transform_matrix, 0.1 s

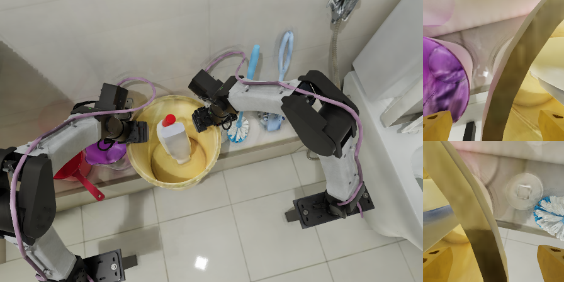R 341 -89 222, 15 16 -98, 16 -98 -13, 70. L 354 162 239, 18 -12 -98, -23 -97 8, 70. Camera 4 2 1078, 30 -8 -95, -26 -97 0
right matrix: 0.976 0.161 0.150 0.341 0.137 -0.978 0.159 -0.089 0.172 -0.135 -0.976 0.222; gripper: 0.070
left matrix: 0.957 -0.228 0.179 0.354 -0.208 -0.970 -0.122 0.162 0.201 0.079 -0.976 0.239; gripper: 0.070

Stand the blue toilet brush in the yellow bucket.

left matrix: 0.968 -0.206 0.147 0.348 -0.191 -0.976 -0.108 0.166 0.166 0.077 -0.983 0.235
